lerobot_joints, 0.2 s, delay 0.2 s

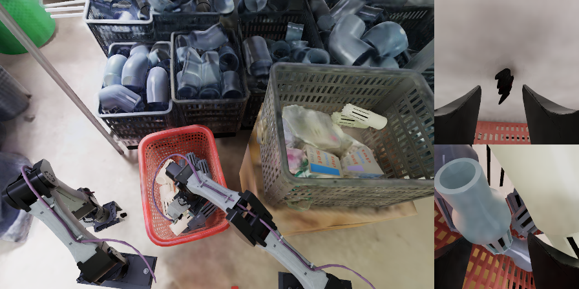R joints 58 165 138 -69 -8 -91, 278 103 161, -17 -1 -99, 51 85 -10, 62. L joints 48 148 46 11 1 -72, 183 459 38, 0 -3 -100, 87 50 -2, 48. Camera 55 25 1082, 46 3 -89, 11 -99 2
{"right_j1.pos": 57.6, "right_j2.pos": 164.6, "right_j3.pos": 138.2, "right_j4.pos": -69.2, "right_j5.pos": -7.8, "right_j6.pos": -91.4, "right_grip.pos": 72, "left_j1.pos": 48.0, "left_j2.pos": 147.9, "left_j3.pos": 45.5, "left_j4.pos": 11.3, "left_j5.pos": 1.0, "left_j6.pos": -72.1, "left_grip.pos": 55}

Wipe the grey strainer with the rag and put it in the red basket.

{"right_j1.pos": 58.0, "right_j2.pos": 164.8, "right_j3.pos": 136.4, "right_j4.pos": -68.7, "right_j5.pos": -8.2, "right_j6.pos": -91.6, "right_grip.pos": 72, "left_j1.pos": 47.8, "left_j2.pos": 148.3, "left_j3.pos": 46.6, "left_j4.pos": 10.4, "left_j5.pos": 0.4, "left_j6.pos": -72.2, "left_grip.pos": 56}
